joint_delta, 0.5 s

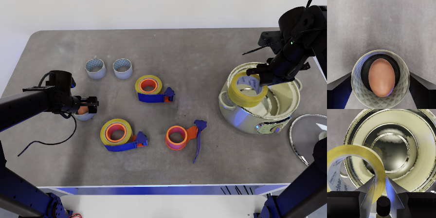R joints 0 104 108 -83 0 -7, 370 -307 205, 16 1 -99, 11 -99 0, 18. L joints 3 98 55 -21 1 0, 378 317 32, 42 1 -91, 3 -100 0, 78. Camera -8 -4 687, 51 1 -86, 2 -100 0

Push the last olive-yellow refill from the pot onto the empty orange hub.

R621455449510504511482 L500500500500500500460
